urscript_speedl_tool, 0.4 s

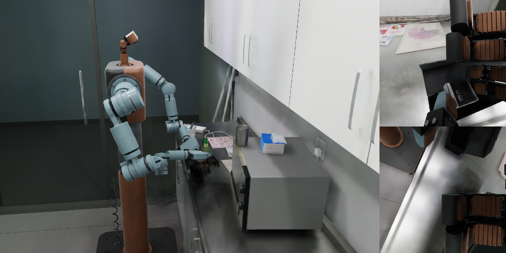R 55 880 1705, -6 99 -11, -100 -6 -7, 132, tips -77 -46 123, -120 -195 100, -95 -208 95, -14 -82 61, 5 -92 53. L 39 920 1866, 53 77 36, 50 6 -86, 33, tips -67 77 103, -78 129 113, -49 125 108, -12 82 61, 8 92 53. Camera 992, 0 34 94, 100 0 0

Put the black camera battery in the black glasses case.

speedl(in_tool([0.000, 0.000, 0.000, 0.00, 0.00, 0.00]), a=5) # right
rq_move(22) # right
set_thumb([0.000, 0.000, 0.000]) # right
set_index([0.000, 0.000, 0.000]) # right
set_middle([0.000, 0.000, 0.000]) # right
set_ring([0.000, 0.000, 0.000]) # right
set_little([0.000, 0.000, 0.000]) # right
speedl(in_tool([-0.036, -0.003, 0.023, 0.00, 0.00, 0.00]), a=5) # left
rq_move(202) # left
set_thumb([0.000, 0.000, 0.000]) # left
set_index([0.000, 0.000, 0.000]) # left
set_middle([0.000, 0.000, 0.000]) # left
set_ring([0.000, 0.000, 0.000]) # left
set_little([0.000, 0.000, 0.000]) # left
